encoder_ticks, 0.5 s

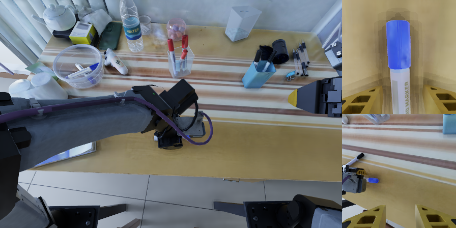R joints -11 63 67 -69 -31 -8, 241 -271 230, 45 44 -78, 17 -90 -40, 25. L joints -51 112 71 -36 8 34, 232 -14 14, 4 -26 -96, -100 -6 -2, 36. Camera 56 10 545, 43 -2 -90, -2 -100 1
1925,2763,2808,1259,1697,1957,25,1469,3318,2858,1634,2139,2440,36

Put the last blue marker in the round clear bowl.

1925,2763,2808,1259,1697,1957,24,1470,3322,2859,1629,2142,2439,0
